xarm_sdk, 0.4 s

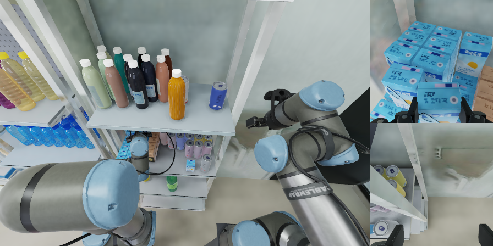R 371 -334 413, 47 1 -88, 2 -100 0, 88. L 484 263 166, 72 30 -63, 39 -92 0, 50. Camera -72 -26 892, 68 2 -73, 5 -100 2
right.set_servo_cartesian([370.5, -333.6, 412.9, -179.8, -28.1, 1.0])
right.set_gripper_position(850)
left.set_servo_cartesian([483.5, 262.5, 166.1, -179.8, -51.2, 22.8])
left.set_gripper_position(482)

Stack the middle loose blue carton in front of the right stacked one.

left.set_servo_cartesian([488.1, 294.8, 165.2, -179.8, -51.2, 22.5])
left.set_gripper_position(91)
